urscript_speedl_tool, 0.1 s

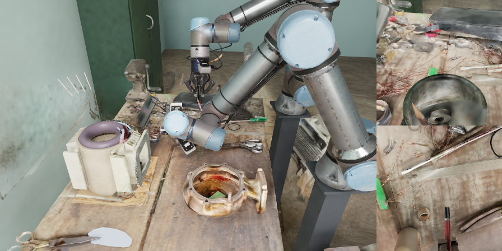R 46 541 1050, 0 94 -35, 95 -11 -30, 6. L -44 641 961, -2 64 77, 100 0 3, 64. Camera 713, 0 53 84, 100 0 0

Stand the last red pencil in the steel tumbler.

speedl(in_tool([-0.215, -0.148, -0.008, 0.03, 0.01, 0.02]), a=5) # right
rq_move(255) # right
speedl(in_tool([0.000, 0.000, 0.000, 0.00, 0.00, 0.00]), a=5) # left
rq_move(183) # left
